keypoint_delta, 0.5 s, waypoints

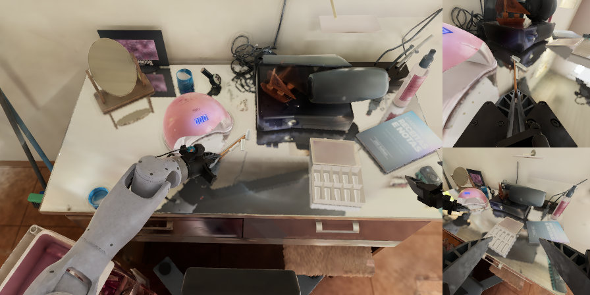R 410 631 330, -28 59 75, 93 -2 37, 82. L -45 852 504, 64 53 57, 67 0 -74, 3. Camera 860, -3 84 54, 100 4 0

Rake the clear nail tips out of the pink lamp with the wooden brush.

L507500480510503482519503478
